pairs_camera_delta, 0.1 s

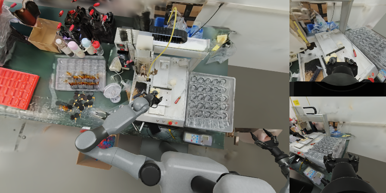R 732 224 957, -20 -67 72, 97 -22 7, 89. L 116 -9 1126, 50 -25 83, 74 62 -26, 41. Camera 1334, 0 -19 -98

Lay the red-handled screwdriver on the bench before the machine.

L: position x=+48 y=+10 z=-1 rotation rx=-4.6 ry=-2.2 rz=-1.6 grip=-1
